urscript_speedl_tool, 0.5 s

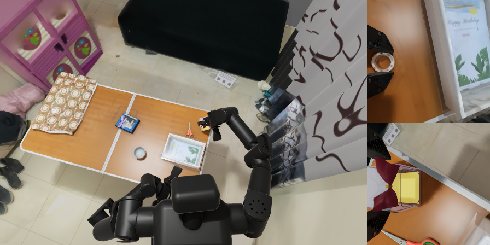R 152 1269 545, -9 94 33, -97 0 -26, 80. L -38 1297 178, 21 90 37, 87 0 -49, 34. Camera 1317, 1 92 39, 100 -1 0

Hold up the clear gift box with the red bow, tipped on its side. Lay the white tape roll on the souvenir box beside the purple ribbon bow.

speedl(in_tool([-0.064, 0.006, -0.154, -0.09, 0.06, 0.30]), a=5) # right
rq_move(164) # right
speedl(in_tool([0.094, -0.061, -0.146, -0.05, -0.02, 0.07]), a=5) # left
rq_move(255) # left
